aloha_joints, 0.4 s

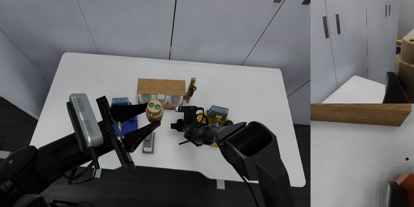R joints 37 140 -65 64 -18 -36, 387 -86 30, 51 5 -86, 10 -99 0, 34. L joints -38 52 -38 60 -22 -55, 213 46 521, 52 -86 0, -86 -52 -1, 30. Camera 83 24 858, 42 4 -91, 9 -100 0
[-0.668, 0.912, -0.657, 1.051, -0.392, -0.956, 0.30, 0.654, 2.436, -1.129, 1.121, -0.316, -0.633, 0.35]

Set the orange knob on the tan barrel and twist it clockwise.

[-0.668, 0.912, -0.657, 1.051, -0.392, -0.956, 0.00, 0.650, 2.436, -1.129, 1.087, -0.314, -0.599, 0.00]
